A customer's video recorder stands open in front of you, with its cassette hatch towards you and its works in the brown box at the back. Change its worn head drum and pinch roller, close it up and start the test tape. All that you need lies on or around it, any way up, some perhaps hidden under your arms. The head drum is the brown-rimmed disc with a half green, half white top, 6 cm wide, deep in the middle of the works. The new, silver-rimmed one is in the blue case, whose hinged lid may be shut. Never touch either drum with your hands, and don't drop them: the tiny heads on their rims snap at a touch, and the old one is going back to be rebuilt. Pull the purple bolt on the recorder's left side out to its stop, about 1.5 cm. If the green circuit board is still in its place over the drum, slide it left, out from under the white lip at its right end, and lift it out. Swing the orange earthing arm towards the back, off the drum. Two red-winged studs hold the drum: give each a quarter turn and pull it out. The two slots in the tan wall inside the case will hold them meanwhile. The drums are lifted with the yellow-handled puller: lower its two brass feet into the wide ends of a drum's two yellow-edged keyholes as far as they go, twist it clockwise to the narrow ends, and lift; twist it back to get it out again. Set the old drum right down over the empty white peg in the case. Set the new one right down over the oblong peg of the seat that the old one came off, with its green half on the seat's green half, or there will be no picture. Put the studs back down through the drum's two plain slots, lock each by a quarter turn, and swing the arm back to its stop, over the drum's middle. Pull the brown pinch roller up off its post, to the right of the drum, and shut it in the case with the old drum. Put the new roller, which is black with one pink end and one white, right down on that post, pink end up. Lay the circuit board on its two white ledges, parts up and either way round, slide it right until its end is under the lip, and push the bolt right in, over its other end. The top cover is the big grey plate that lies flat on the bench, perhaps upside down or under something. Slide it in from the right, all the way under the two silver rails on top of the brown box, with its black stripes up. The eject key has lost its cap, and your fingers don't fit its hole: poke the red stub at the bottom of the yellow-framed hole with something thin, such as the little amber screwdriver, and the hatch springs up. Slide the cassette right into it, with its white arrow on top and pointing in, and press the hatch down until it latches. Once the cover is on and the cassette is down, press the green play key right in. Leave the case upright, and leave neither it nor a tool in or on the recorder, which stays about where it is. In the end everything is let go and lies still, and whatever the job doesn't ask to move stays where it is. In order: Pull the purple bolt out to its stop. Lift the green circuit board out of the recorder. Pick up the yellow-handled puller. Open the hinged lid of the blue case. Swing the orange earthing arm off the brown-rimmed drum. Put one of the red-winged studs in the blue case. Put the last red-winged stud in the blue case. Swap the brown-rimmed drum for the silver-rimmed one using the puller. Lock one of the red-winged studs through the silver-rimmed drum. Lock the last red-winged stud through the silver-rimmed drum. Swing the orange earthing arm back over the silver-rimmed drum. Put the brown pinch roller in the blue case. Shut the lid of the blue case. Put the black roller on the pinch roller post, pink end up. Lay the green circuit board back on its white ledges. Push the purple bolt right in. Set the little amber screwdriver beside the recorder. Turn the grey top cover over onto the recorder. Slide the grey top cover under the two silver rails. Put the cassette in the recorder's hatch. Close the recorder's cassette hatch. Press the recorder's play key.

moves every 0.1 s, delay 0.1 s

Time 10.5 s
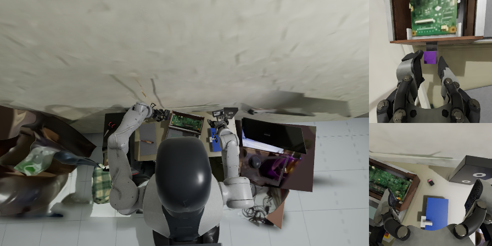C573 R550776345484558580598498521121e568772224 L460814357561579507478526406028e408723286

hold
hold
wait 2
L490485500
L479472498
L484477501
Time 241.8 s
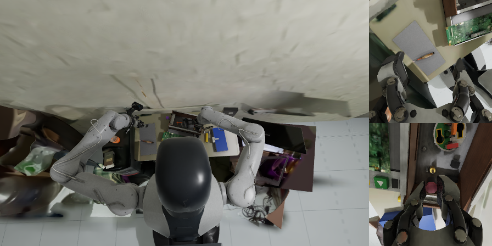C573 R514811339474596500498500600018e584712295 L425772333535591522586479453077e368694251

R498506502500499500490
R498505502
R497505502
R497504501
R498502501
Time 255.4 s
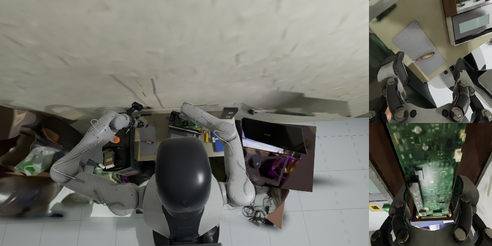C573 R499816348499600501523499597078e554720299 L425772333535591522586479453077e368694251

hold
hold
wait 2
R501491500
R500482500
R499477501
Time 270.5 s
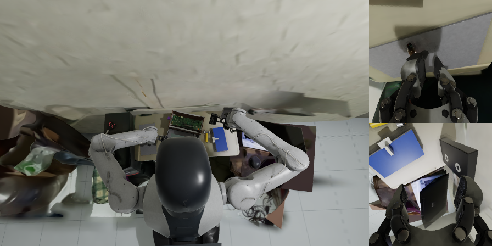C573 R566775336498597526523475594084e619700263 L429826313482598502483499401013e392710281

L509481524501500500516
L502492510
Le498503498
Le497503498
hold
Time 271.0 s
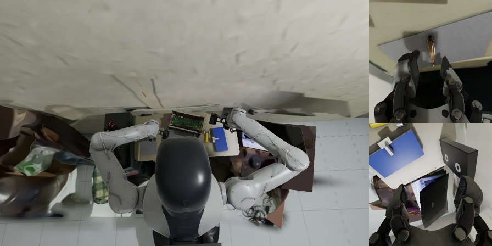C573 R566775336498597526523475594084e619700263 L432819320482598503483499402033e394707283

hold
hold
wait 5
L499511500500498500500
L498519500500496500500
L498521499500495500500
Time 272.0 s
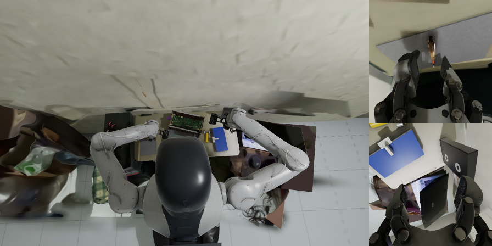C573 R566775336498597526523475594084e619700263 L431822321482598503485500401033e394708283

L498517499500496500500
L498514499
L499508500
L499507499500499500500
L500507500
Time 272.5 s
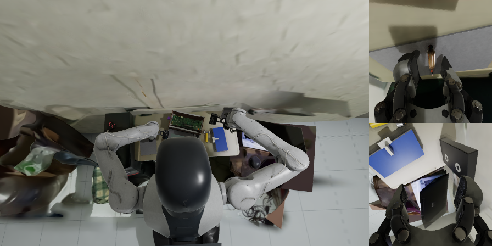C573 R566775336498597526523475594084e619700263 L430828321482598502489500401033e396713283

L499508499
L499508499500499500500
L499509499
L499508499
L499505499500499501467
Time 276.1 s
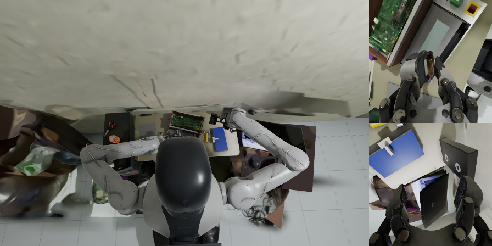C573 R566775336498597526523475594084e619700263 L482798311548581534534518408010e381717268

L531495497506493485490
L523498493503497490490
L519497492502497491490e503519492
L525491496506494486490e504524489
L529490490505493482490
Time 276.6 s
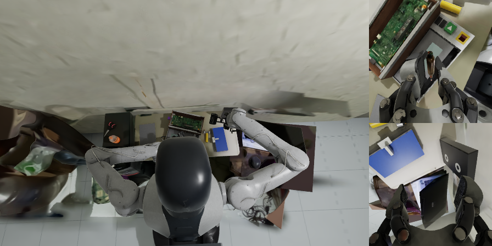C573 R566775336498597526523475594084e619700263 L493796310560566546547518413010e383725266

L526490490505493483490
L523488491505493483490
L521488491505493483490
L519489492506493484490
L519490492505493484490
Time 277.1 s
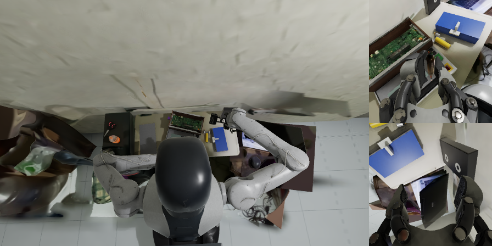C573 R566775336498597526523475594084e619700263 L506789306570539561562509422010e387737260

L512495495503496490490
L508505497501498495490e508517487
L507509499502497496490e509517487
L507511497501497496490
L507508498501498496490
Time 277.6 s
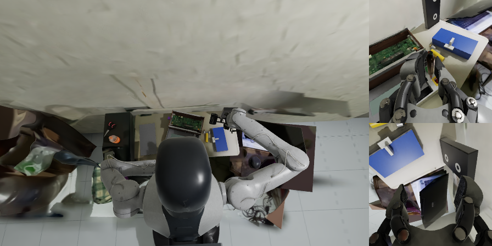C573 R566775336498597526523475594084e619700263 L512790303570525567568503427010e392747254

L505506500501499497490
L504505500501499498490
L503505501501498498490
L504505500501498498490e506510489
L504505500501499498490e506510488
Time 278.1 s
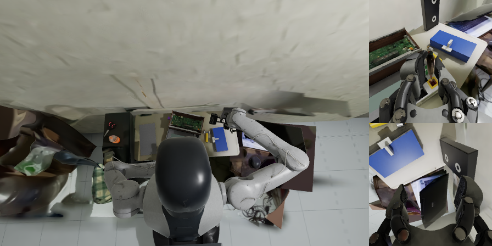C573 R566775336498597526523475594084e619700263 L514793302570520569570502429010e396751251

L502503500
hold
L500499502
L500499503
L500499502
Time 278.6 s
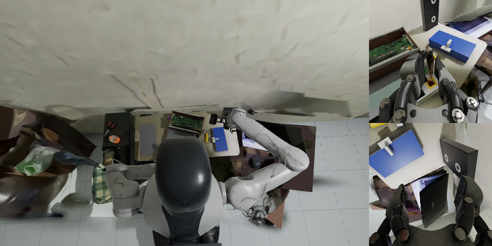C573 R566775336498597526523475594084e619700263 L515794302570519569570501429010e397754249

L500499501
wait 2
L500505500499500499490
L501511498
L500515498
L500514499
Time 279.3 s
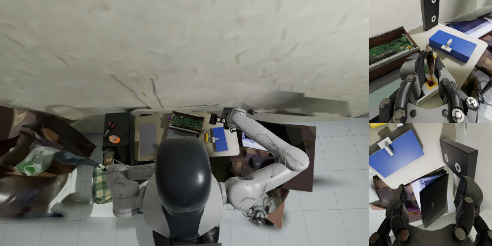C573 R566775336498597526523475594084e619700263 L515796302570518569570500429010e398754248

L499512500
L500507500
L500506500
L500507500
L499507500
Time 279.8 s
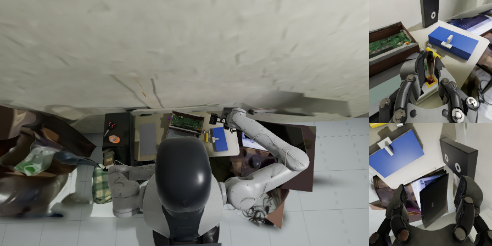C573 R566775336498597526523475594084e619700263 L515800302570518569570500429010e399756247

L500507499
L500507500
L500506500
L499506499
L498506499
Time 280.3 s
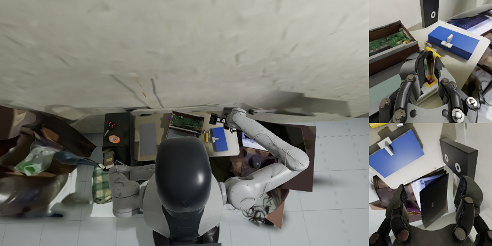C573 R566775336498597526523475594084e619700263 L516802302570517569570500429010e400756247

L498506499
L498505499
L498505499
L498505499
L498504499
L499502500
hold
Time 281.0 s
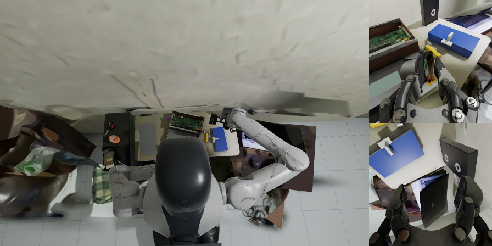C573 R566775336498597526523475594084e619700263 L515803302570518569570499429010e400757247

hold
hold
hold
hold
hold
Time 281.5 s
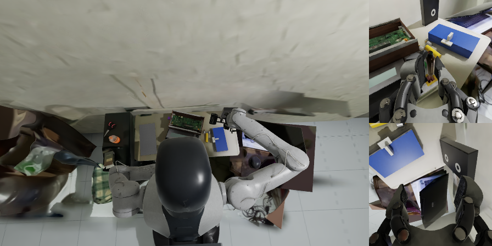C573 R566775336498597526523475594084e619700263 L515803302570518569570499429010e400756247

L499485500
L499470500
L499455499500502501490
L497447498499503502490
L494464498497506507490
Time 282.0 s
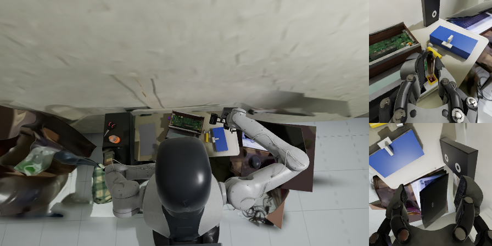C573 R566775336498597526523475594084e619700263 L513794301569524568570500429010e395752249

L493484497495510511490e482479510
L491496497495510513490e485480509
L490496500496509513490
L490497498495510514490
L488497497495510514490
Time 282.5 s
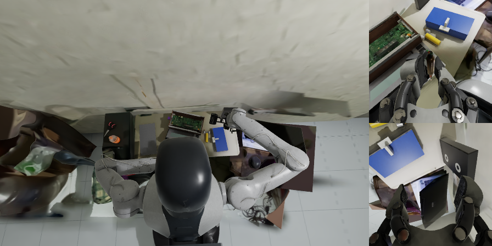C573 R566775336498597526523475594084e619700263 L507792299570549553557507418010e387741255

L485495496495510513490
L482494496494509513490
L480493497495509513490
L479492497495510513490
L477492497495510514490
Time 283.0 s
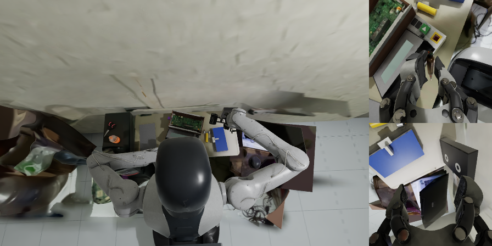C573 R566775336498597526523475594084e619700263 L496794295560573532540508409010e382730261

L476490498495509514490e495486504
L474491497495509513490e495488502
L472492497495509513490
L477507499496508511490
L485520502497507508490
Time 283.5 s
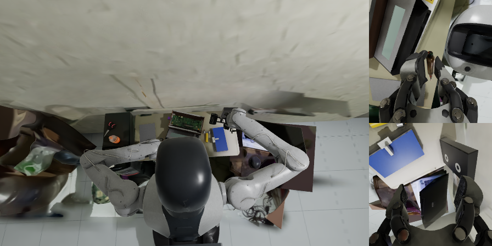C573 R566775336498597526523475594084e619700263 L480794292541590514523504403010e380723263

L487528499497506507490
L490528499498505506490
L493530498497504505490
L495528497497504504490
L497522497498503503490e507513500
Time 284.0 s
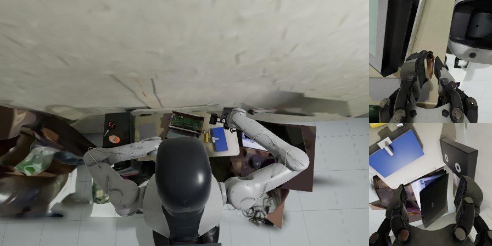C573 R566775336498597526523475594084e619700263 L472809292529595505514501401010e382725265

L501511498e504510498
L504508499
L504510501
L504511499500502500490
L504509497
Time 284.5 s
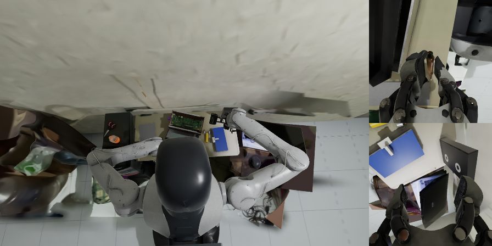C573 R566775336498597526523475594084e619700263 L470816292526596503513500401010e384728265

L505506498
L505506499
L505505499
L505505499
L505505498
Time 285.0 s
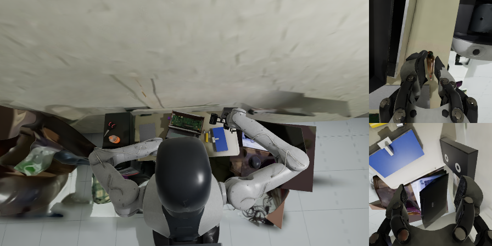C573 R566775336498597526523475594084e619700263 L470820292526597503513500401010e385730265

L505502498
L505500498
L506498499
L506498499
L506498499
L505498499
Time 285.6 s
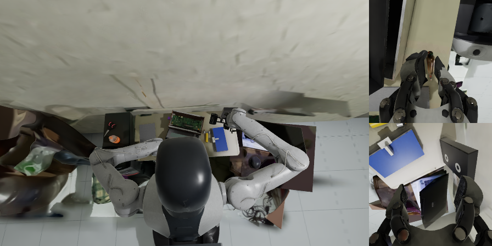C573 R566775336498597526523475594084e619700263 L470822292526597503512500401010e385730265

L504498500
L503499500
L502499500
hold
hold
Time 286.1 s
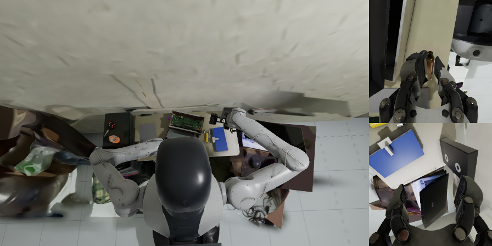C573 R566775336498597526523475594084e619700263 L471822292526596503512500401010e386731265

L502507501500500500506
L503515501
L501512499
L500512498
L502512500
L502512499
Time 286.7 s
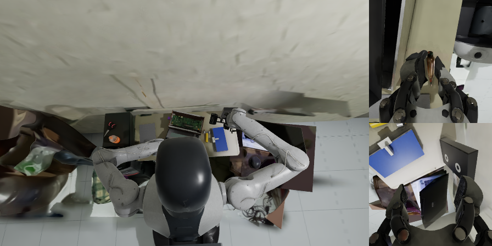C573 R566775336498597526523475594084e619700263 L473826292527596503511500401011e388733266

L500510498
L500509498
L500509499
L500509499
L500509499
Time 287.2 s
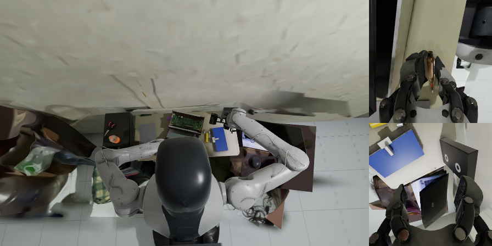C573 R566775336498597526523475594084e619700263 L474830292527596503511500401011e390735266

L500507499
L499505499500500501523
L499503499500500501524
L499502499500500501516
L498501500
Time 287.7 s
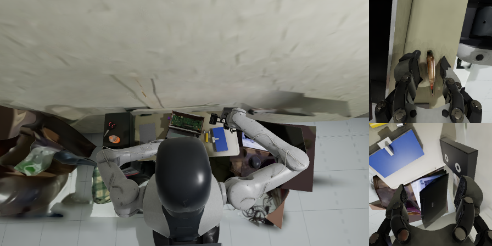C573 R566775336498597526523475594084e619700263 L475832292527596503511500401032e391736266

L498501500
L498501500
L498501500
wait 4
L498485500
L497469500
L498453504500500499509
L496446507500500499509
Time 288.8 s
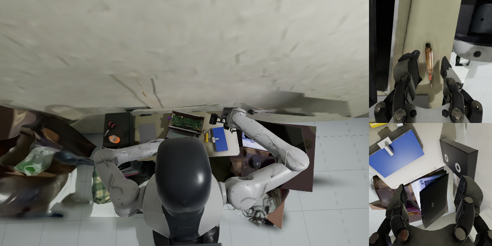C573 R566775336498597526523475594084e619700263 L473825291525597502511499401035e388733266

L491446514501499499523
L486449519501499500519e485481495
L480466525500499501524e489487495
L479482528500498500515
L476491527499497501508
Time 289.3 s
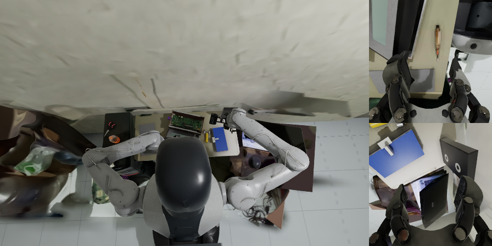C573 R566775336498597526523475594084e619700263 L465803299524597501513497401067e381723265

L475494527499497502508
L475497529499497502507
L474498529499497502505
L474498528499497502508
L474498528499498502507
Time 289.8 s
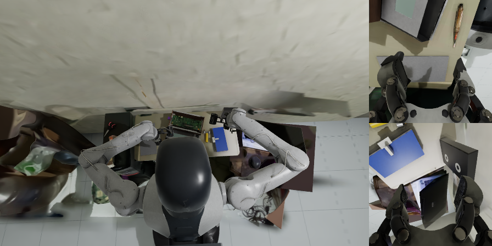C573 R566775336498597526523475594084e619700263 L452802312521598498517495402080e380720265

L475498528499498502500
L476498528499497502507
L476498528498497501507
L476498528498498501505
L476501528499498502506
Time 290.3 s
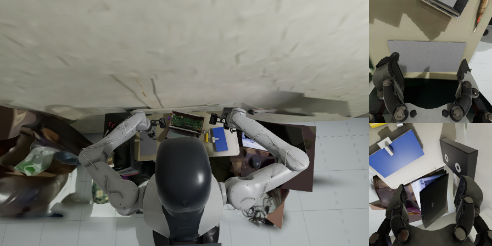C573 R566775336498597526523475594084e619700263 L439802325518598495521492403091e381718268

L477504528499497502505
L477505527499497502500
L482515522
L486525517499499501500
L489528511
